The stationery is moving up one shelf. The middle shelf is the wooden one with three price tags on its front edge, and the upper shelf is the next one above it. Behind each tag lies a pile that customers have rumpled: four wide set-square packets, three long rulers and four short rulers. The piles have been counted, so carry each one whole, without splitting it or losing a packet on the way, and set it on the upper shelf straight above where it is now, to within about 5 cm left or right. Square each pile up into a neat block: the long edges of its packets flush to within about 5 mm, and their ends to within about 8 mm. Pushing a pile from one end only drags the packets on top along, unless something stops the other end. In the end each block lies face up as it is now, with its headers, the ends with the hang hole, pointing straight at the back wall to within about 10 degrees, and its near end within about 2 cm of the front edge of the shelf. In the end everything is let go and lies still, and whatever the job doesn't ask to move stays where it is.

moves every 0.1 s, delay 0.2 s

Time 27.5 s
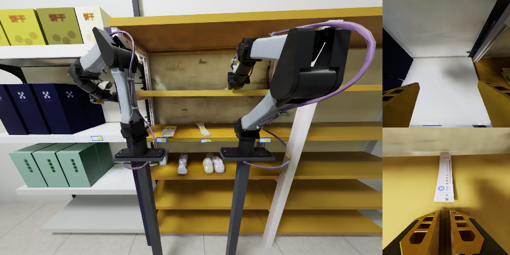C518 R559498421501551586600500499000 L375516433501557582600500499093

R501501522
R501501528
R501501530
R500501530
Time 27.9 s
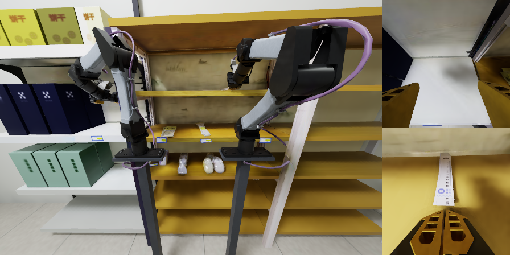C518 R559498425501551586600500499000 L375516433501557582600500499093

R500501529
R501501528
R501501521
R501501518
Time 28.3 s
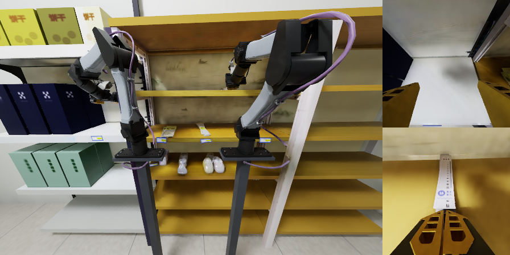C518 R559498433501551586600500499000 L375516433501557582600500499093

R501501517
R501501517
R501501516
R501501512
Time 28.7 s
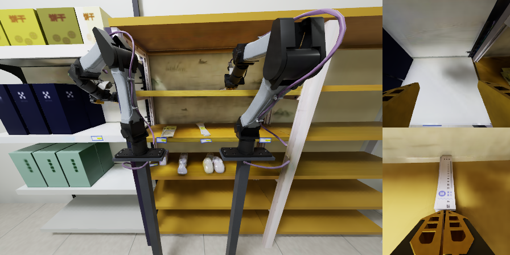C518 R559498437501551586600500499000 L375516433501557582600500499093

R501501512
R501501512
R501501512
R501500509
R501499506
R501498503
R501498502
R501498502
R501498502
R500498502
R500498502
R500498502
R501498502
R501498502
R500498502
R500498502
R500498502
R500498502
R500498502
R500499502
R500498491502500499540
R500498481502500499540
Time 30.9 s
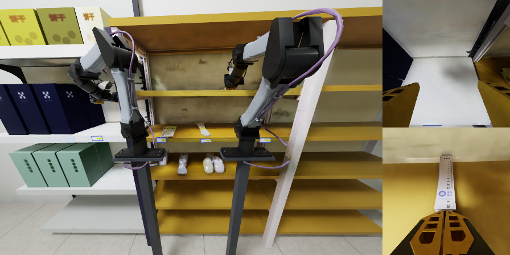C518 R559498437501552586600500499008 L375516433501557582600500499093

R501487486496500500540
R501474493492500500534
R501472515493500500525
R501479533496499500509
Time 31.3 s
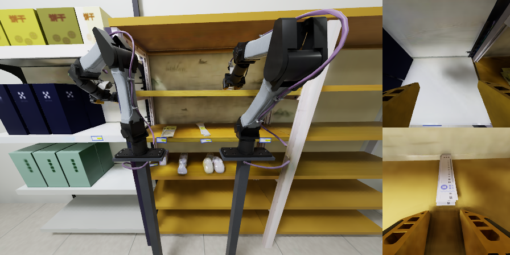C518 R559496433501556583600500499063 L375516433501557582600500499093

R501493537
R501493540500499499500
R502486543504500499500
R502479546507500499500
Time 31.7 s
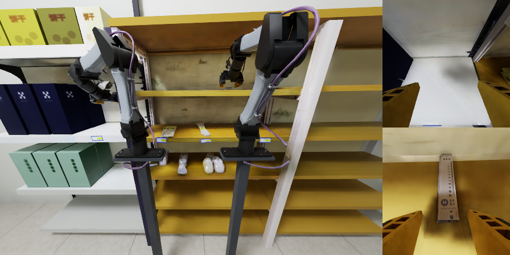C518 R559497446501567575600500499072 L375516433501557582600500499093

R503480549508500500500
R503481552508499500500
R503478553509499500500
R504479555510499499500
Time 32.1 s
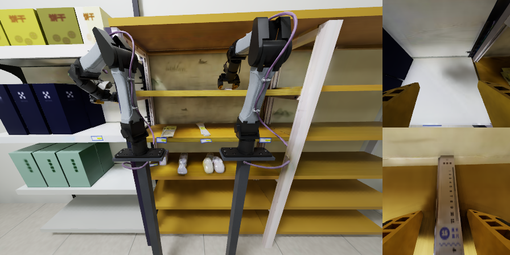C518 R559498456501570571600500499072 L375516433501557582600500499093

R503481555510499499500
R503483548510499499500
R503491537510499500500
R503499527510499499500
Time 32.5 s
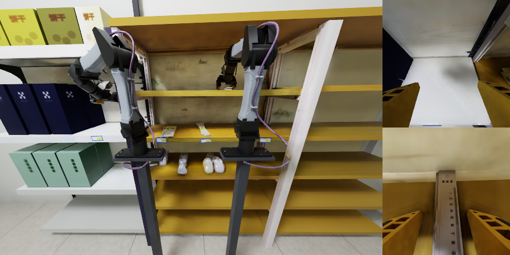C518 R559499470501571571600500499072 L375516433501557582600500499093

R503499520509499499500
R503505518508499499500
R503510515506499499500
R503514514505499499500
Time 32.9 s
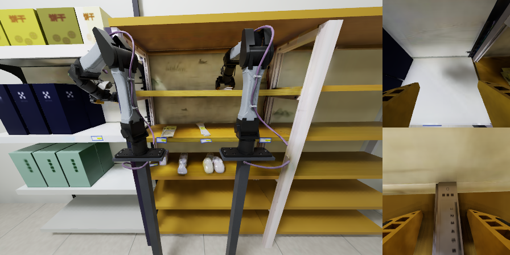C518 R559499474501567574600500499072 L375516433501557582600500499093

R503515510
R503515506
R503515503
R503507501
